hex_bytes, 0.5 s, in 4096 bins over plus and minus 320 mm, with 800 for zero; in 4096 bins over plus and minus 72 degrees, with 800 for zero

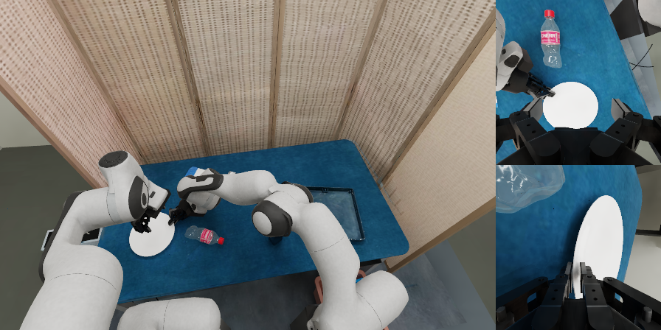R -385 1065 508, -67 63 -39, -55 -77 -32, 9. L -348 789 390, 0 100 -1, -32 -1 -95, 85. Camera 1099, -2 79 62, 100 3 0

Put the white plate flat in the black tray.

85D9835FC8128A4774FFF800800800800800800001
